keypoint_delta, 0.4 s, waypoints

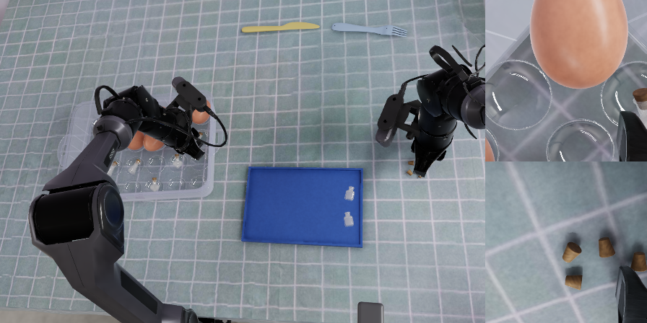R 165 847 355, 1 100 -2, 44 1 90, 13. L -278 833 418, 18 97 15, 68 -1 -74, 17. Camera 863, -19 90 39, 98 21 0

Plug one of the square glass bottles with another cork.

R497503497503499504499499496 L499500501498500503506500495
